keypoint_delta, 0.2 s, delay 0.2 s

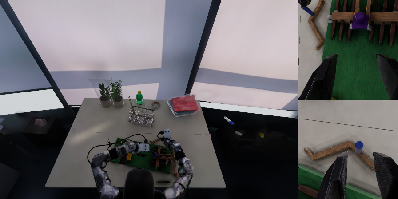R 148 996 533, -11 72 69, 99 1 15, 31. L 4 950 409, 61 78 16, -3 23 -97, 50. Camera 1073, 2 73 69, 100 -3 0

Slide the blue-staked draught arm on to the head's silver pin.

R496529520495500500504500501 L473515477530478522518461526
